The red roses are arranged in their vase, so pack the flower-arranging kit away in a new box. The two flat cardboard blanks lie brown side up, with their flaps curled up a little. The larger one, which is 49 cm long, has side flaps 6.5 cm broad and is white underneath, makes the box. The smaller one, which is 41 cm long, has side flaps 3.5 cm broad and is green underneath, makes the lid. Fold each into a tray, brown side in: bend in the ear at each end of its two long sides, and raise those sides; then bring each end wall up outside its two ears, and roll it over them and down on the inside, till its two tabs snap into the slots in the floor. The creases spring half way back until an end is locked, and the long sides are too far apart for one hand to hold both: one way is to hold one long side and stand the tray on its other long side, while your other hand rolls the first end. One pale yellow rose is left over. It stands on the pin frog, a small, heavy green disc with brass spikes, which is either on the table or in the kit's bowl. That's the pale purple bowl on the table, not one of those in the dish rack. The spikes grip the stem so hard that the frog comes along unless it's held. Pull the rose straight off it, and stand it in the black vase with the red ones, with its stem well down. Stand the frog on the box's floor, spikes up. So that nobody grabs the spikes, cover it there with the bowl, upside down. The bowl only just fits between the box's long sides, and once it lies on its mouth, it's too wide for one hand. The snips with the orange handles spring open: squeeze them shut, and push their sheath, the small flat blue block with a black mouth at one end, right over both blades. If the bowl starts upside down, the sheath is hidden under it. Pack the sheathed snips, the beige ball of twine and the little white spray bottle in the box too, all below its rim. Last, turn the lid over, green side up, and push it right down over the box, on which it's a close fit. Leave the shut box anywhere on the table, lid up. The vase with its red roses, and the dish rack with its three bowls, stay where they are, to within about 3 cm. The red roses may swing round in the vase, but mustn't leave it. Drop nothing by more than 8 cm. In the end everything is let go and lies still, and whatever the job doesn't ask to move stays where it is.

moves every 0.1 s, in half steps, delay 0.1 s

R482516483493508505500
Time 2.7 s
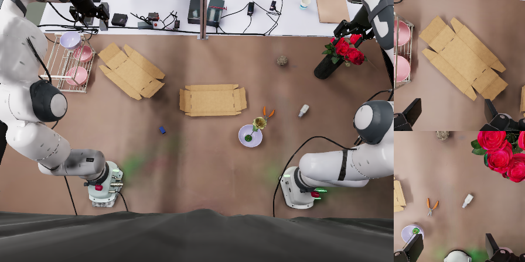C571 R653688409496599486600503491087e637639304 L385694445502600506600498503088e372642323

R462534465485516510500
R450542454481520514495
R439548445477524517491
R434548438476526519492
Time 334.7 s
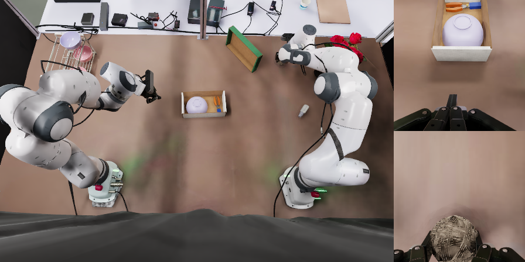C571 R638802476500598520600501498057e640684357 L443775396553585503504500400000e382640313

hold
hold
R500458484498494499490
R495414468496488500490
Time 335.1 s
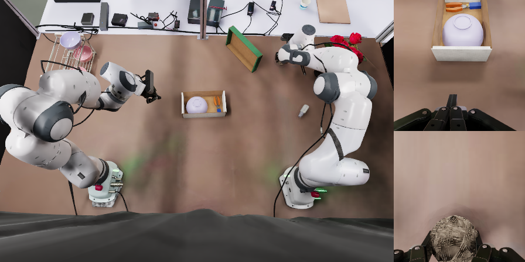C571 R638802476501598521600500498057e640683357 L443775396553585503504500400000e382640313

R477384439494482499490
R456366407491478500490
R458394408490482501490
R453422396490482501490
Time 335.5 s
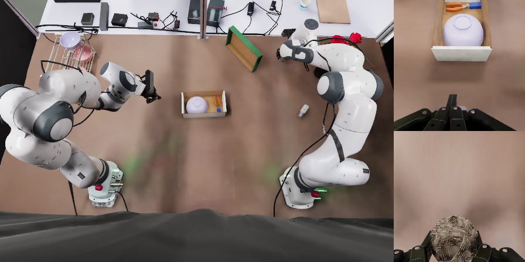C571 R635789474501598521600498504057e639676353 L443775396553585503504500400000e382640313

R452448393491482500490
R447464390491482500490
R457472409493484501490
R455468413495484502490
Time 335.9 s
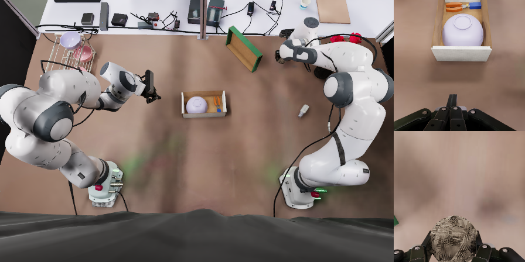C571 R628782464500599517600498509057e637665346 L443775396553585503504500400000e382640313

R451464411496484500490
R444460404496484500490
R455464417497486501490
R451462415498486499490
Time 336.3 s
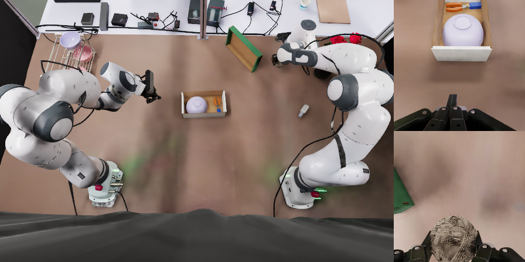C571 R621779455499599515599498515057e636659341 L443775396553585503504500400000e382640313

R448464413498484499490
R440464407498484499490
R453470421498486499490
R449470419498486499490
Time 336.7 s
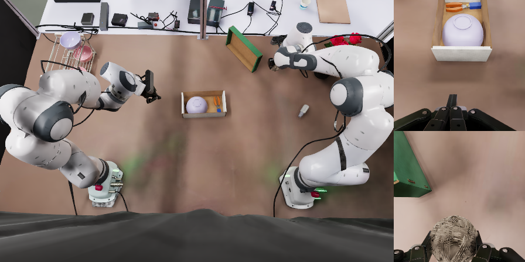C571 R614776446499599513598498520057e634654335 L443775396553585503504500400000e382640313

R446472420498486499490
R437472412497484501490
R450476426497488501490
R445478426497488501490
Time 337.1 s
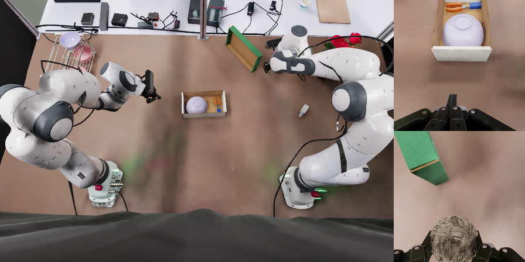C571 R605773438499599512596498526057e632650330 L443775396553585503504500400000e382640313

R439480425496488500490
R429482419496488500490
R443482429496490500490
R442484428496490500490
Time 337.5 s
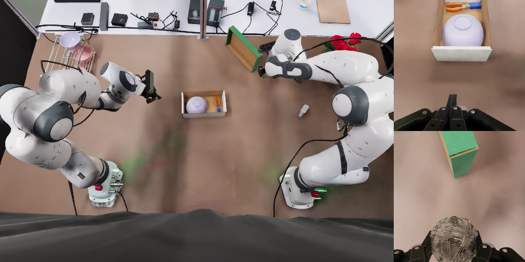C571 R596772431498599511595498532057e629648326 L443775396553585503504500400000e382640313

R440484427496490500490
R431488422494490499490
R444488432496492500490
R442488431495492497490
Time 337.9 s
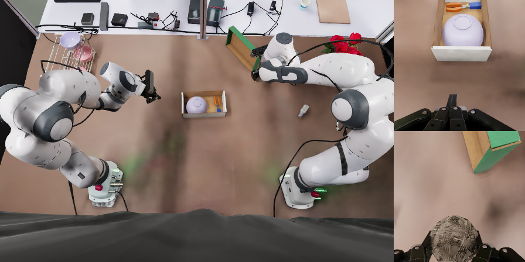C571 R586772425498599510593498537057e627647324 L443775396553585503504500400000e382640313

R441488430495490497490
R433490428495488497490
R450490438495490497490
R448490437496490495490
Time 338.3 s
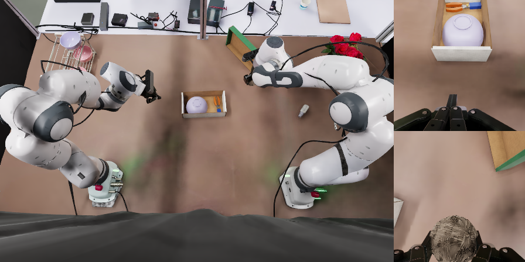C571 R575773419497600508591499541057e624647323 L443775396553585503504500400000e382640313

R447490436496490495490
R436492430496488495490
R451492440496490495490
R449494439496490495490
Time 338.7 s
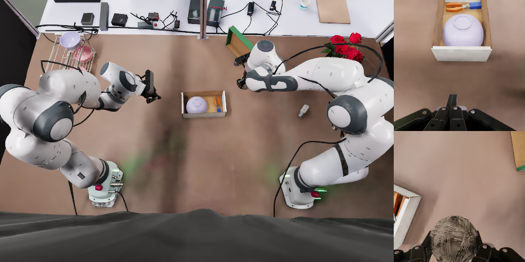C571 R564773413497600507589499546057e622647322 L443775396553585503504500400000e382640313

R446494440496490495490
R437496437495488497490
R450496447495490497490
R444498448495490497490
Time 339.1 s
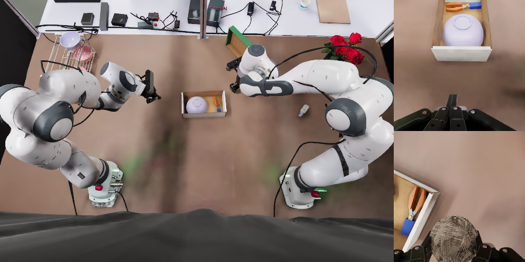C571 R555773406497600506587499550057e619647321 L443775396553585503504500400000e382640313

R439502450494490494490
R428506448493488496490
R438504459493490496490
R434510463495490497490
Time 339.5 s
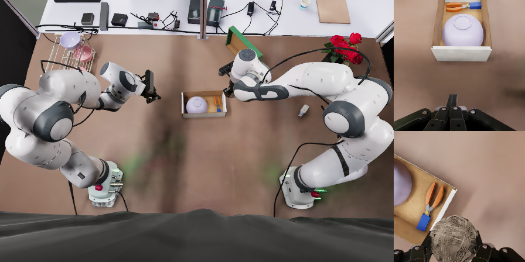C571 R546773400498600505584499554057e616647321 L443775396553585503504500400000e382640313

R430514465493488496490
R423516466493488496490
R434514470492490498490
R439514475494492499490
